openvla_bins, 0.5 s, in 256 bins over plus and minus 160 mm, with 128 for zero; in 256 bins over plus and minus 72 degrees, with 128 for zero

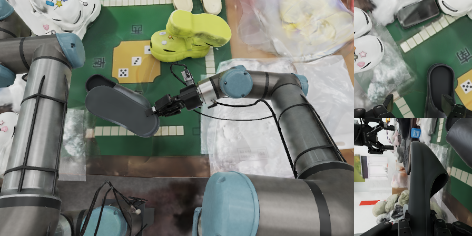R -84 -12 806, -92 37 14, 24 24 94, 31. L -396 -131 821, 2 34 94, 51 -81 28, 77. Camera 975, -2 -33 -94

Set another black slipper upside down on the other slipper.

57 51 158 125 128 129 1 104 134 124 128 128 128 254
